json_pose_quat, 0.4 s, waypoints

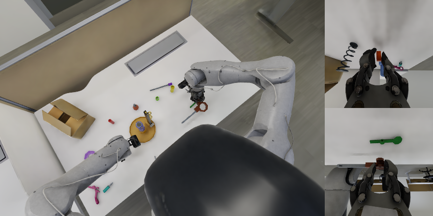R 320 -358 97, -28 -3 -96, 3 -100 3, 22. L 349 207 46, 7 24 -97, -99 12 -4, 12. Camera 189 17 1007, 24 -18 -95, -61 -79 0
{"right": {"position": [0.320, -0.358, 0.097], "rotation": [0.015, 0.989, 0.015, -0.144], "gripper": 0.022}, "left": {"position": [0.349, 0.207, 0.046], "rotation": [0.106, -0.662, 0.739, 0.069], "gripper": 0.012}}

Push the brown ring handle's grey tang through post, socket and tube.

{"right": {"position": [0.366, -0.345, 0.126], "rotation": [0.009, 0.997, 0.023, -0.073], "gripper": 0.004}, "left": {"position": [0.354, 0.200, 0.056], "rotation": [0.052, -0.678, 0.733, 0.015], "gripper": 0.000}}
